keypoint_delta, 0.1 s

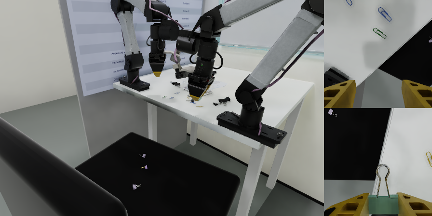R 127 250 624, -9 99 8, 52 -2 85, 27. L -18 216 815, 1 100 -3, -3 -3 -100, 49. Camera 330, 0 43 90, 100 0 0

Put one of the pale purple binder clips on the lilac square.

R511483524518498537497498485 L476525484496500501498501492
